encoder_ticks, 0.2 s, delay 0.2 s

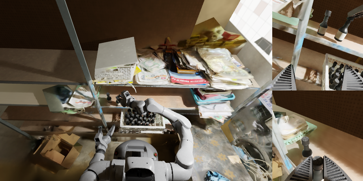R joints -7 -25 -56 -115 104 -52 -55, 577 178 144, 62 57 -54, 68 -73 0, 25. L joints 141 -17 -10 -167 -17 31 -11, 356 261 5, 93 0 -37, 12 -95 30, 118. Camera -80 31 1075, 62 -1 -79, 2 -100 3
1969,1764,1407,745,3229,1455,1426,25,3647,1856,1935,152,1854,2402,1927,118

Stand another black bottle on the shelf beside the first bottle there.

1999,1804,1353,801,3202,1512,1425,15,3647,1856,1935,152,1854,2402,1927,119
